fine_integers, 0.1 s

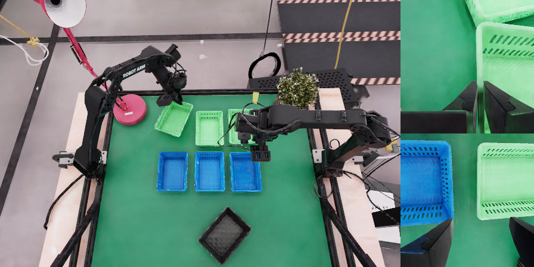R 80 -167 144, 19 11 -98, 98 0 19, 49. L 283 116 71, -37 -42 -83, -91 35 22, 5. Camera -265 2 1005, 40 3 -92, 0 -100 -3
8041,-16688,14376,21510,21792,3273,4897,28269,11625,7113,15156,-20588,1725,472

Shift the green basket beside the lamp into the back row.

8058,-16661,14356,21517,21786,3271,4962,27629,12040,7100,15827,-20135,1879,0
